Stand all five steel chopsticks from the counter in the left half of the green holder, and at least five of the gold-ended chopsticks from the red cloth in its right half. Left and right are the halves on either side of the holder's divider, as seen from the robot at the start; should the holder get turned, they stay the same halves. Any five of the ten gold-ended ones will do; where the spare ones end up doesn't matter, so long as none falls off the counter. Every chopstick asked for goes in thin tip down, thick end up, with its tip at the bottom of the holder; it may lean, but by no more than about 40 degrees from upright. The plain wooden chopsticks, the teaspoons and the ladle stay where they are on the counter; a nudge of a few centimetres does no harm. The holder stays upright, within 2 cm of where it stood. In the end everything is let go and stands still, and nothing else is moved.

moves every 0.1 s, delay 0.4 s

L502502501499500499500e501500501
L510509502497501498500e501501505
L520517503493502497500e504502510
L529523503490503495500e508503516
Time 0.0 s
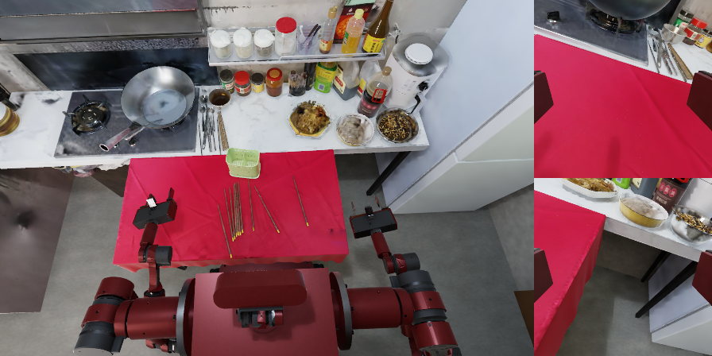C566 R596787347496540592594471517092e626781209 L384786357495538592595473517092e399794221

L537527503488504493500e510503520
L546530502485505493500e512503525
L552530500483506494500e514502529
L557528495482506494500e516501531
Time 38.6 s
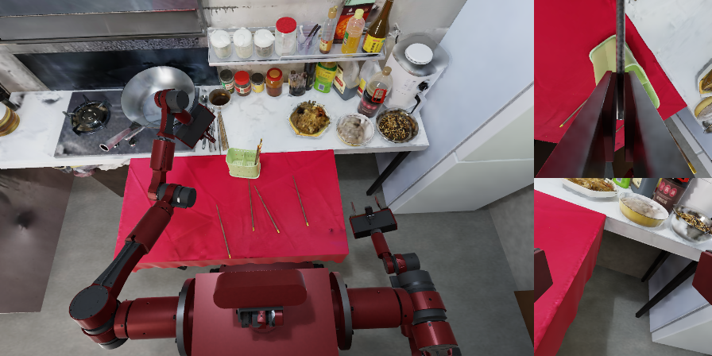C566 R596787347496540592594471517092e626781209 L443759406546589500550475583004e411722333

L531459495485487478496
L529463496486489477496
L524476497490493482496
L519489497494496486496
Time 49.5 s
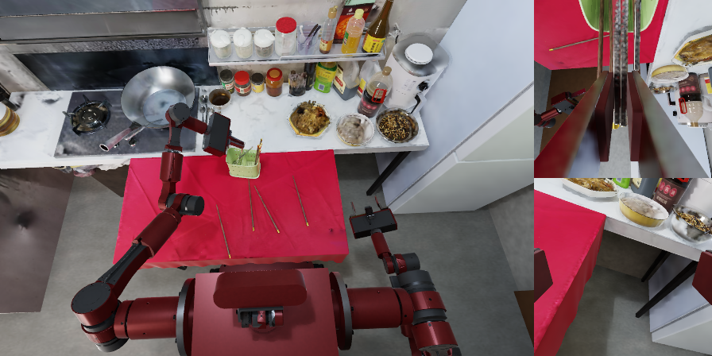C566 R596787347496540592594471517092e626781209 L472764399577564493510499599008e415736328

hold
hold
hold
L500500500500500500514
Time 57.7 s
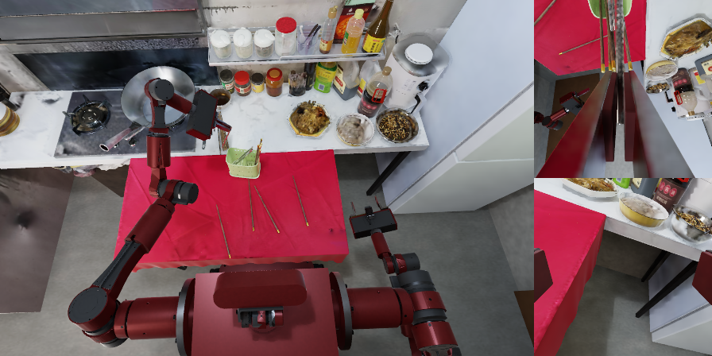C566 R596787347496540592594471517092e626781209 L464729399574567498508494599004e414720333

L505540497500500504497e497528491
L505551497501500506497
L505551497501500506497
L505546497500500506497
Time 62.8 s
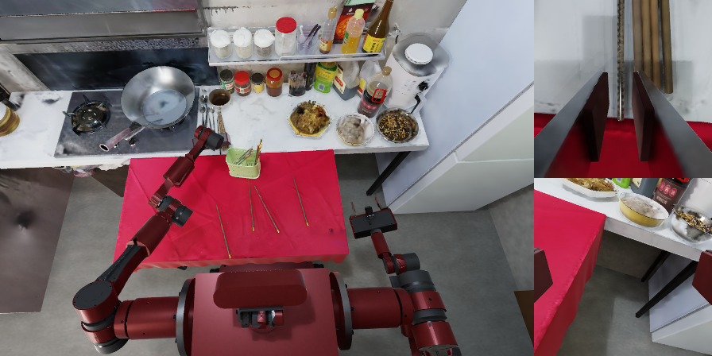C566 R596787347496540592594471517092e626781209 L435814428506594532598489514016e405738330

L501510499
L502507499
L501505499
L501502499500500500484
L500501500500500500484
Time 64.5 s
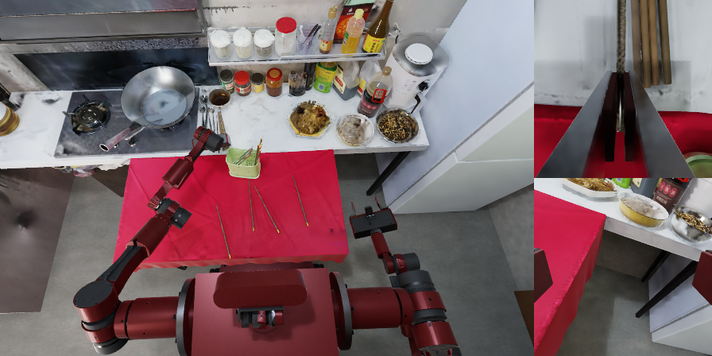C566 R596787347496540592594471517092e626781209 L435811426506594533599489513004e403741329

hold
hold
L501493498
L501486497499499499496
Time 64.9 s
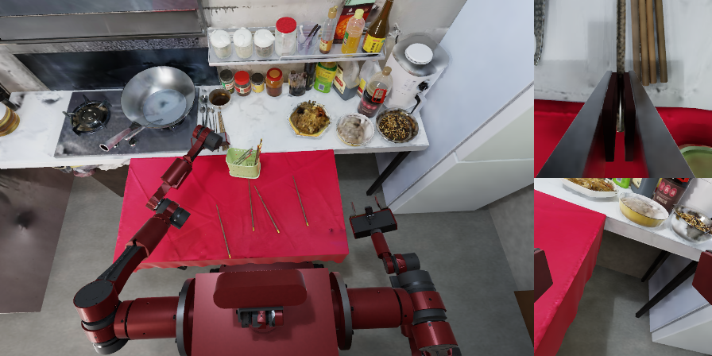C566 R596787347496540592594471517092e626781209 L435809425506594533599490513004e402741329

L504473491495494495496
L507463484492490492496
L511454481489485489496
L515448478485480486496
L517448480485479485497
L518450482485479484497
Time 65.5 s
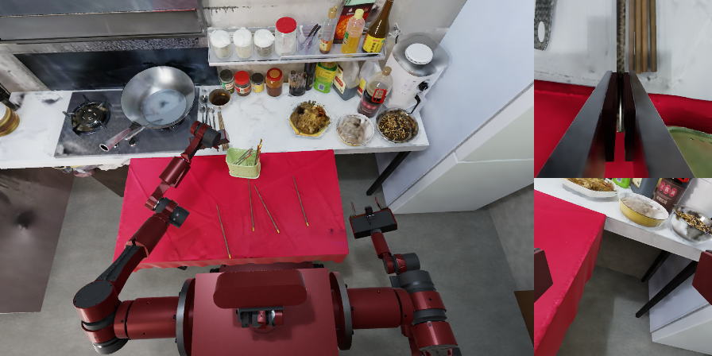C566 R596787347496540592594471517092e626781209 L437799421510596527596484522004e402738330

L518453485485479485497
L518453487486479485497
L518453488486479485497
L518455489485480484496
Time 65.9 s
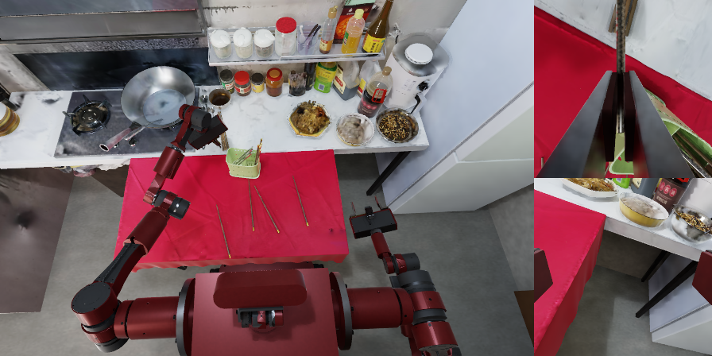C566 R596787347496540592594471517092e626781209 L443778412526596511578472556004e403730333

L519453490484481483497
L519453491484481483497
L519456492484484482497
L520458492484485480497
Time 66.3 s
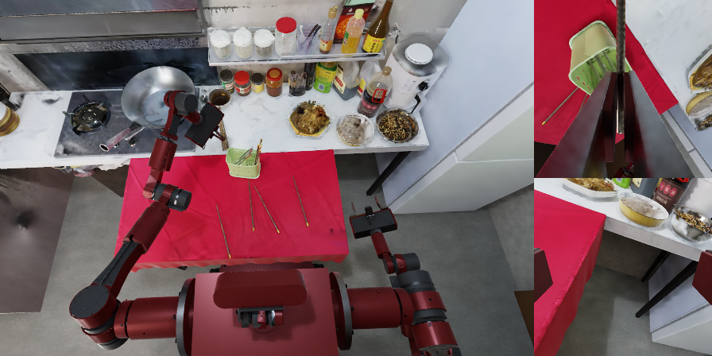C566 R596787347496540592594471517092e626781209 L451758407547588502548473584004e406723334

L520463492485487478497
L520471492487491478497
L517483493490494481497
L512493495494496486497
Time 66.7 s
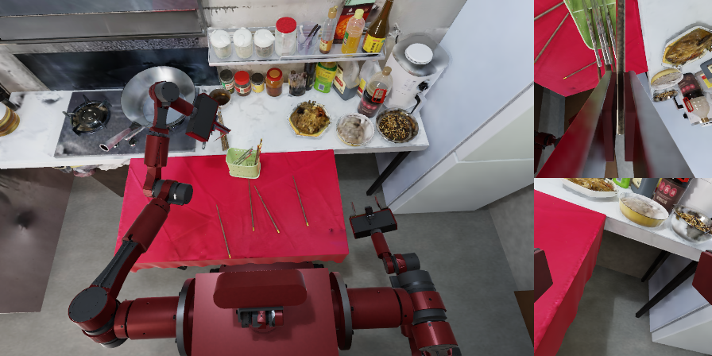C566 R596787347496540592594471517092e626781209 L460738404571571498517486598004e409720334

L508510497497498493497e499520494
L506522498e496519495
L505538499500500503497
L505550500500500506497
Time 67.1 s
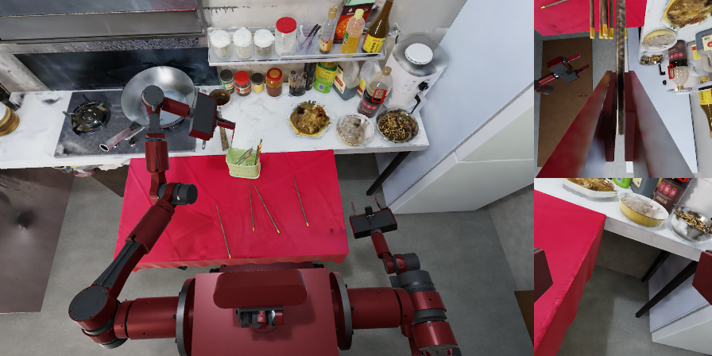C566 R596787347496540592594471517092e626781209 L467729402588548498504497600004e412725332

L505550499500500506497
L504546499501500506497
L504542499501500506497
L504539499501500506497
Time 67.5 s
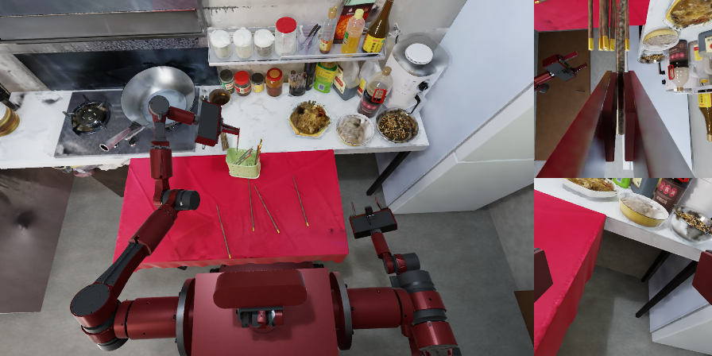C566 R596787347496540592594471517092e626781209 L469744401587550498504498600004e412733329

L502529499501500505497
L502521499501500504497
L501509499
hold
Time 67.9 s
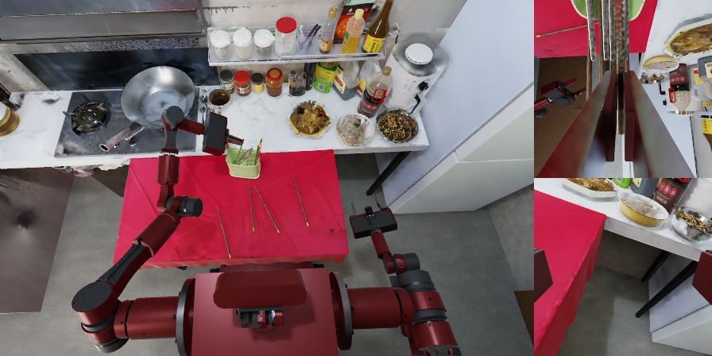C566 R596787347496540592594471517092e626781209 L471763401582557499504497600004e413740326

hold
hold
hold
L500500500500500500514
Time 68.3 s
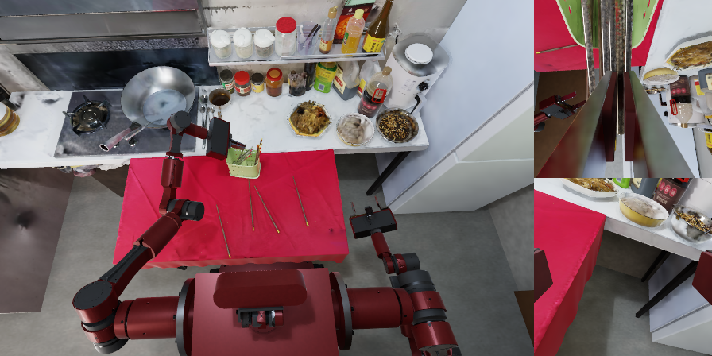C566 R596787347496540592594471517092e626781209 L472768401580560499504497600004e414742325

L500500500500500500512
hold
hold
hold
hold
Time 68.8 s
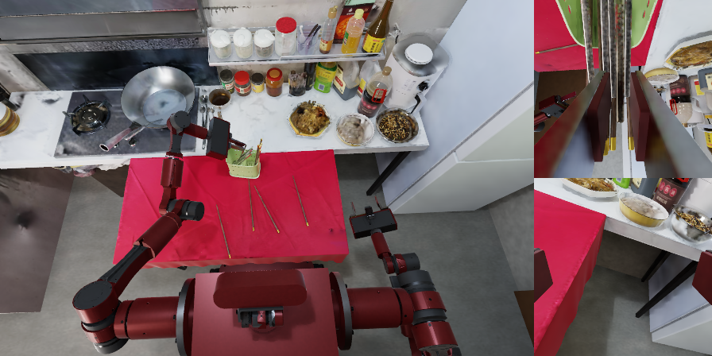C566 R596787347496540592594471517092e626781209 L472768401580560499504497600016e414742325

L496496501
L492491501
L483481501500500499511
L474473501500500500511
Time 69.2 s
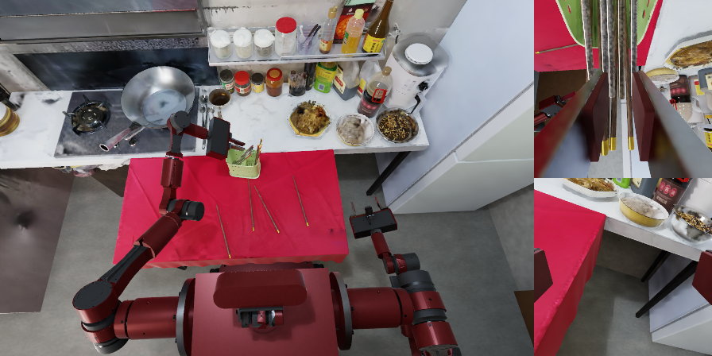C566 R596787347496540592594471517092e626781209 L472768401580560499504497600016e413742325

L473471502500500500526
L473470502500500500524
L480479502500500500514
L488487501500500500509
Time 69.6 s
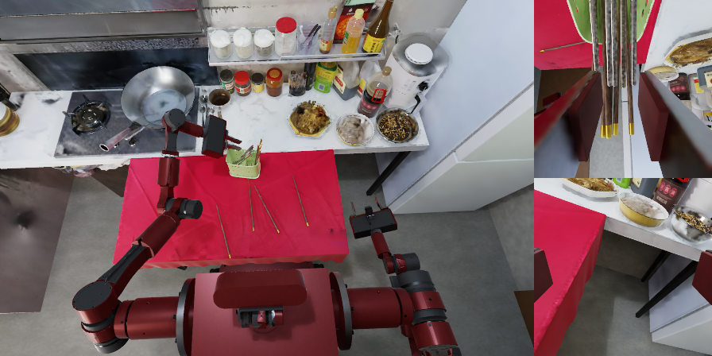C566 R596787347496540592594471517092e626781209 L465761401580560499504497600026e411740327

L494493500
L498498500
hold
hold
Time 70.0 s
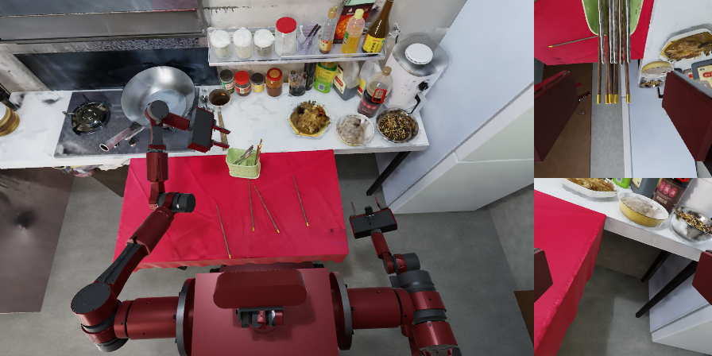C566 R596787347496540592594471517092e626781209 L457752401580560498504497600059e407736329

hold
hold
hold
hold
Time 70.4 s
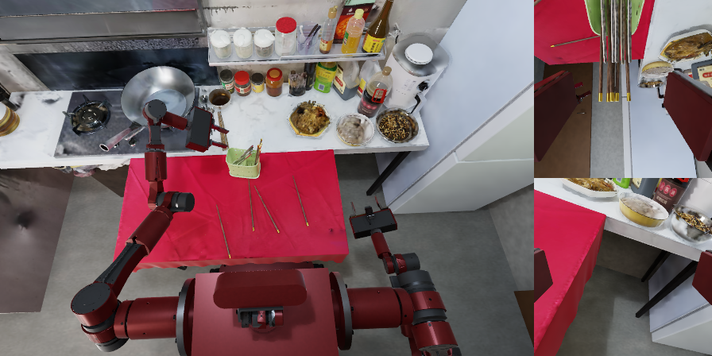C566 R596787347496540592594471517092e626781209 L456751401580560498504497600059e406735329

hold
hold
hold
hold
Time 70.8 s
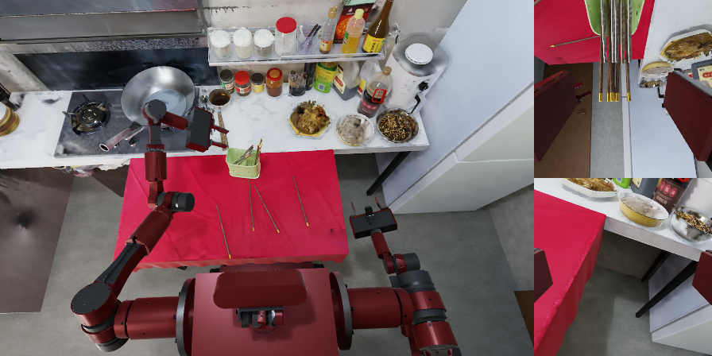C566 R596787347496540592594471517092e626781209 L456751401580560498504497600059e406735329

hold
hold
hold
hold
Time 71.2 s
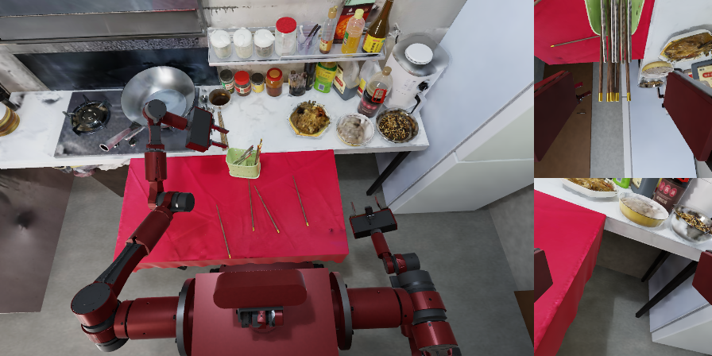C566 R596787347496540592594471517092e626781209 L456751401580560498504497600059e406735329

done
